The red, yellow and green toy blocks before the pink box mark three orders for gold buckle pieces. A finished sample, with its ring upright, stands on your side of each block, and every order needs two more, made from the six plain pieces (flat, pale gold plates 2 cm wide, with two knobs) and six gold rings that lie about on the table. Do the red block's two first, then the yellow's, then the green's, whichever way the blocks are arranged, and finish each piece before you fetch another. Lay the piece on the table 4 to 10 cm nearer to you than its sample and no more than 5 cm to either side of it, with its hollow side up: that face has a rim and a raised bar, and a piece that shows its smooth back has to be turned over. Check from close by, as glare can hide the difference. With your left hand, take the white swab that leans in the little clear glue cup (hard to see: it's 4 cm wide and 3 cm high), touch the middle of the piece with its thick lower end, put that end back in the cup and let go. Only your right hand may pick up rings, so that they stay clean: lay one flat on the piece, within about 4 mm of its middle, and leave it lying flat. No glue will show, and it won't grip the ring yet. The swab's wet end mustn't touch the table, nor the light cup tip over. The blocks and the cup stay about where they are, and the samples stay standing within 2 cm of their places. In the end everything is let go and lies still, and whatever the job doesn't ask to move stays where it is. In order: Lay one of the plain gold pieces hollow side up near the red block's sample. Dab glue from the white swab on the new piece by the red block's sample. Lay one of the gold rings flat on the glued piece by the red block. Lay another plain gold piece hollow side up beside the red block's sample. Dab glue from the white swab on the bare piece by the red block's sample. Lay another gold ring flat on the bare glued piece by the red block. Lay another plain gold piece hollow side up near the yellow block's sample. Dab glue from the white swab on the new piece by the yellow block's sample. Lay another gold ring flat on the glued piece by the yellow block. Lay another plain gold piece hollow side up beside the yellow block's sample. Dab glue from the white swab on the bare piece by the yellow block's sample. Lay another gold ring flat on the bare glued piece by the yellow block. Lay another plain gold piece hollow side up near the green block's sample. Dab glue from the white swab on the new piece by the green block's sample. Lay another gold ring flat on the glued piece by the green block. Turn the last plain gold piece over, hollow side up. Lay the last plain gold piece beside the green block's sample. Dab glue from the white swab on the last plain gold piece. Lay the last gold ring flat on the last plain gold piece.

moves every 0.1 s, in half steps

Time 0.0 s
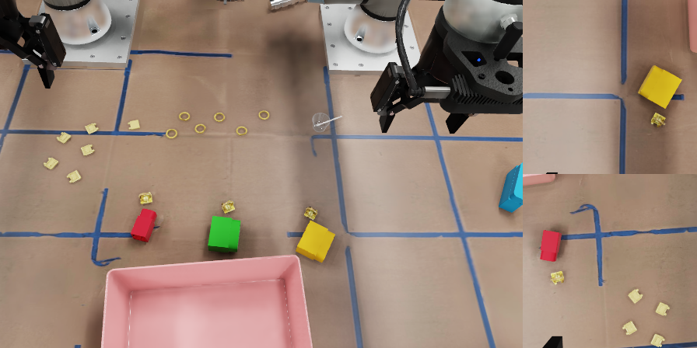C560 R424616343492599493400492504087 L557619329499600494400499497088

R500500500500500500460 L500500500500500500460
R500500500500500500460 L500500500500500500460
R500500500500500500460 L500500500500500500460
hold
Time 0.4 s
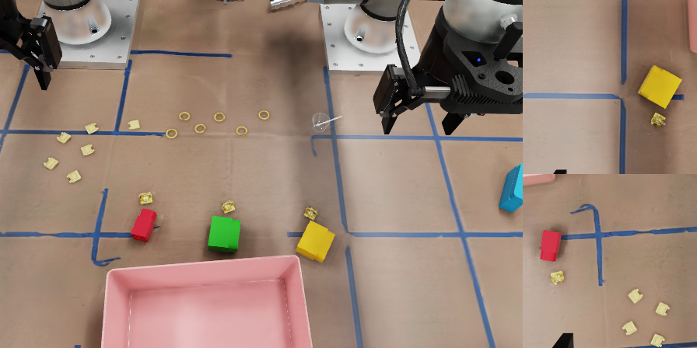C560 R424616343492599493400492504069 L557619329499600494400499497071

R500500500500500500460 L500500500500500500460
R500500500500500500475 L500500500500500500473
R500500500500500500489 L500500500500500500488
R500500500500500500489 L500500500500500500489
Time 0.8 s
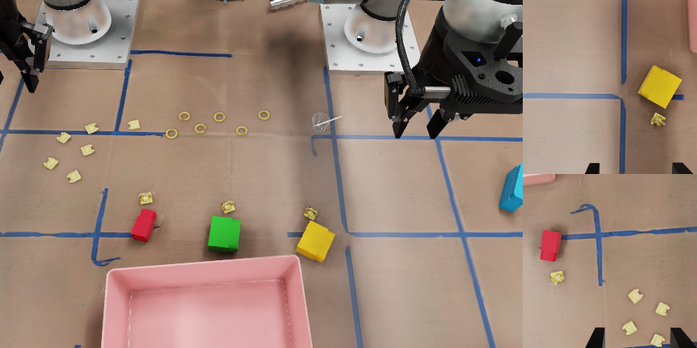C560 R424616343492599493400492504038 L557619329499600494400499497041

R500500500500500500495 L500500500500500500492
hold
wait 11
R499510506
R496536524502498498500
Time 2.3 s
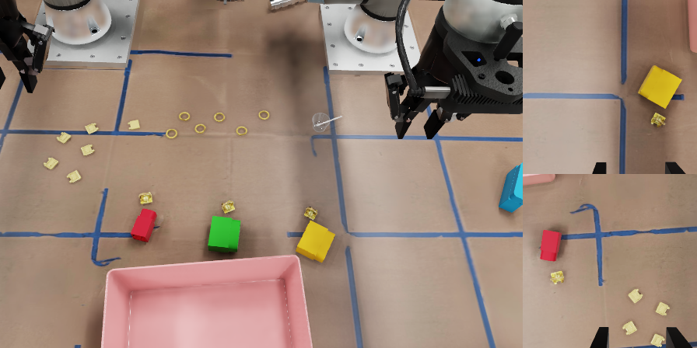C560 R424617343492599493400492504036 L557619329499600494400499497036

R489576551505498497500
R485620585507496495500
R483660617508494491500
R484690643510492492500
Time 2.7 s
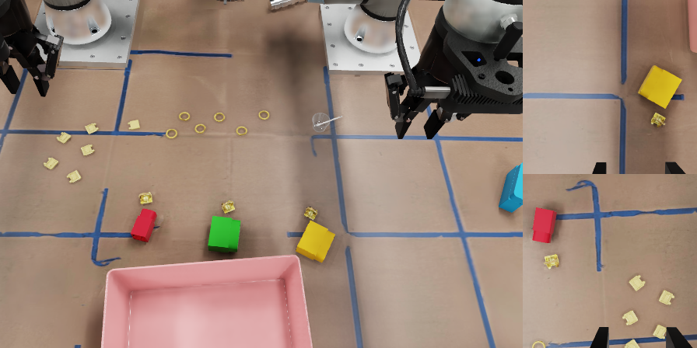C560 R422629352494600495400494502036 L557619329499600494400499497036

R487704660508492489500
R491658626508494491500
R496650625506494491500
R498632611505496493500
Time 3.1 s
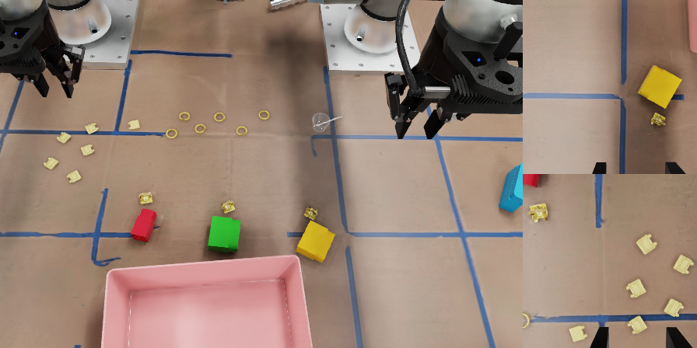C560 R421649367498600498400498500036 L557619329499600494400499497036

R501608594503496494500
R500576565
R501546541
R500524520
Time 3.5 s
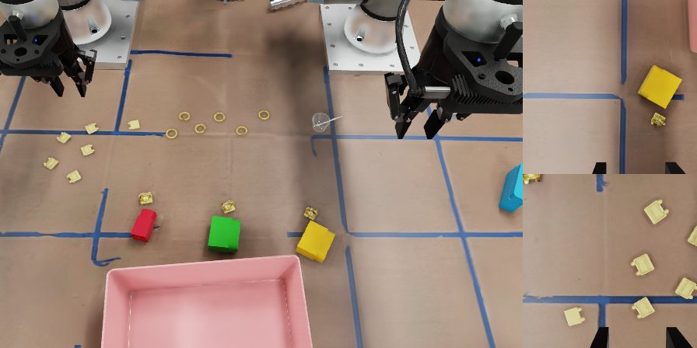C560 R421661377500600500400500498036 L557619329499600494400499497036

R500512510
R501504504
hold
hold
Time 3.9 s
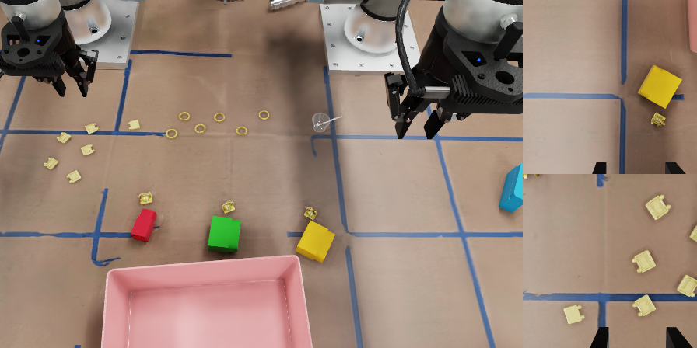C560 R421662379500600500400500498036 L557619329499600494400499497036

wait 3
R498502500
R494506497500494500500
R489514496500486500500
R483526495502478500500
R475536493502468500500
R469546492502460500500
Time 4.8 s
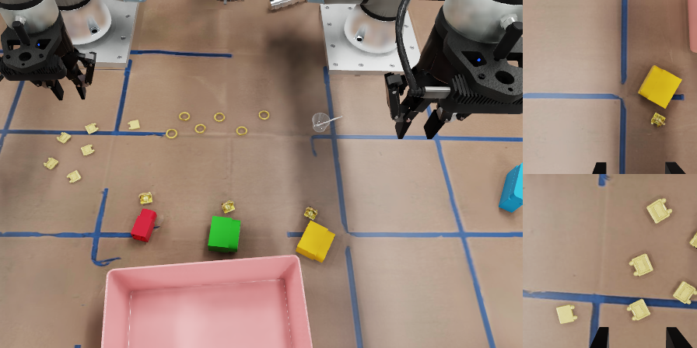C560 R419664378500600500401500489036 L557619329499600494400499497036

R463554493500452500500
R458562494500444500500
R454566496500440500500
R452570497500434500500
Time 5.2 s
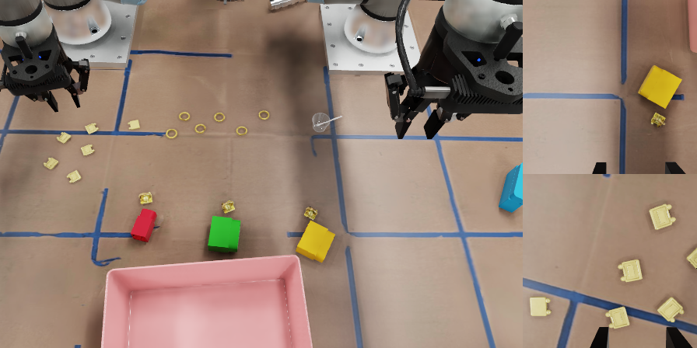C560 R414671377500600500405500468036 L557619329499600494400499497036

R451572501500432500500
R450572505502430500500
R450572507502430500500
R452570509502432500500
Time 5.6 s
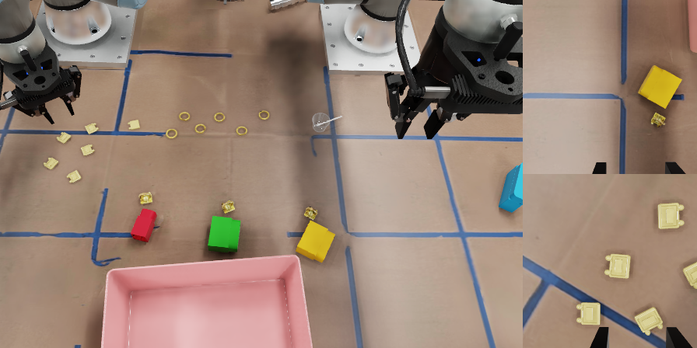C560 R409679377500600500417500445036 L557619329499600494400499497036

R453566512500434500500
R457562515500436500500
R461556515500442500500
R467550516500446500500
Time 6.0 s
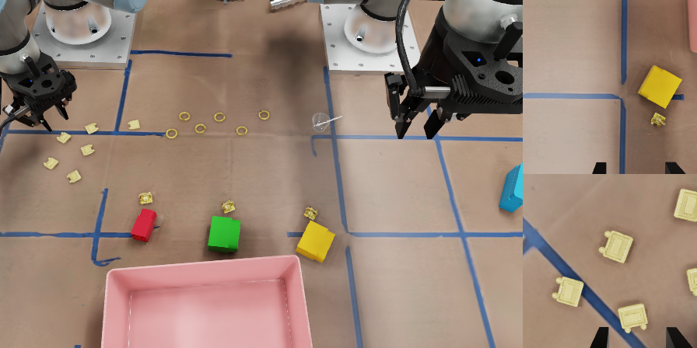C560 R403687379500600500437500422036 L557619329499600494400499497036

R473542515500454500500
R477534514500464500500
R484526509500474500500
R491516506500484500500
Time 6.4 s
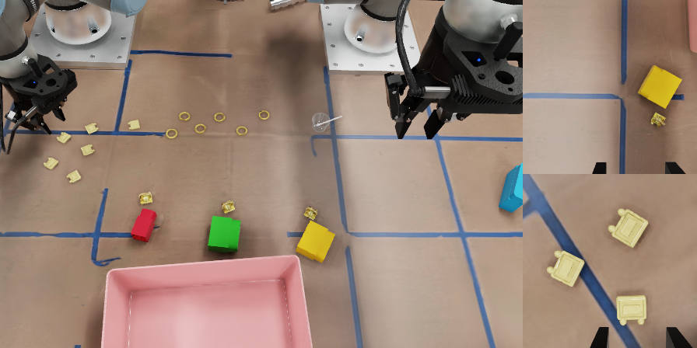C560 R400691380500600500451500413036 L557619329499600494400499497036

R495510505502490500500
R497506504
R498504502
hold
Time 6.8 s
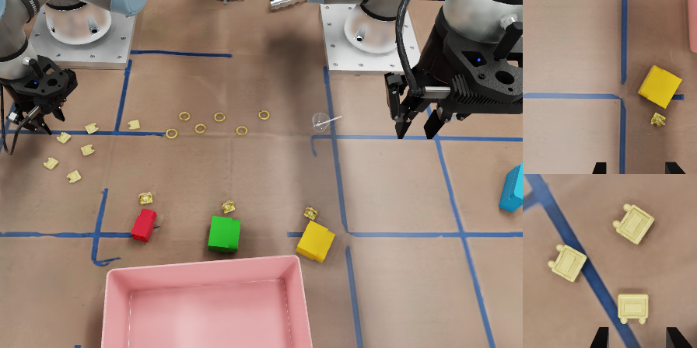C560 R400692381500600500453500412036 L557619329499600494400499497036

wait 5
R500500500
R502502500
R502506500
R502506498
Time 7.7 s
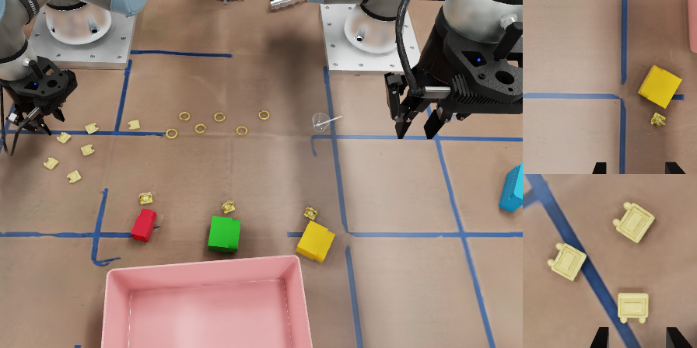C560 R400693381500600500453500411036 L557619329499600494400499497036

R502508498
R504510501
R504510501
R504510501
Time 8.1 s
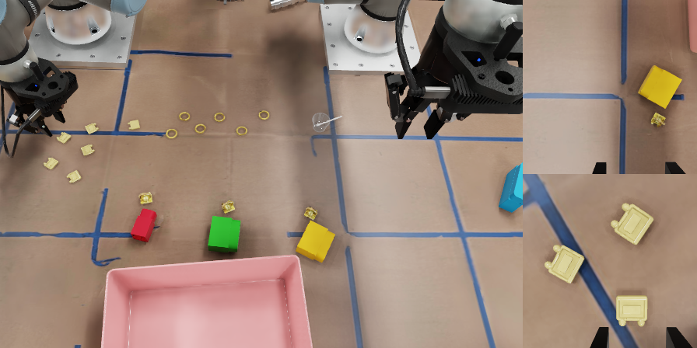C560 R400693380500600500453500412036 L557619329499600494400499497036

R504510501
R504510501
R504508501
R504508501
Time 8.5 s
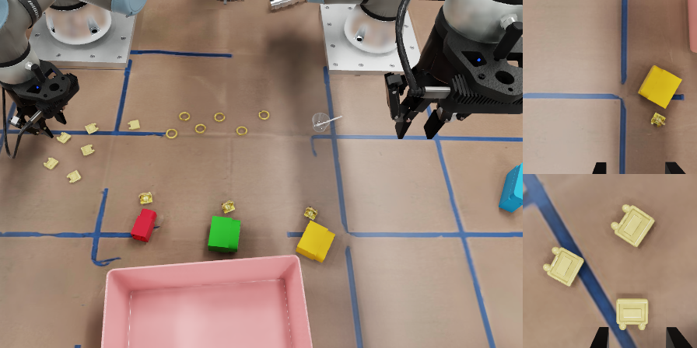C560 R400694380500600500453500412036 L557619329499600494400499497036

R504508501
R504510501
R504510501
R504510501
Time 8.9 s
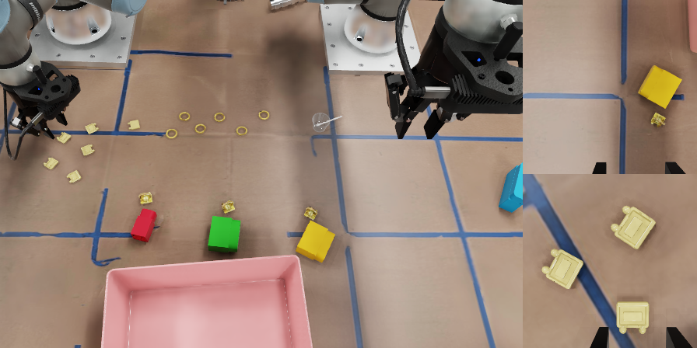C560 R401695380500600500453500412036 L557619329499600494400499497036

R504510501
R504510501
R504508501
R504508501
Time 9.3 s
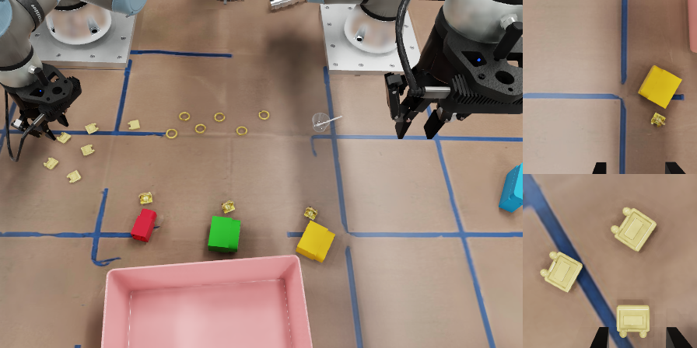C560 R401696380500600500453500412036 L557619329499600494400499497036

R504508501
R504510501
R504510501
R504510501
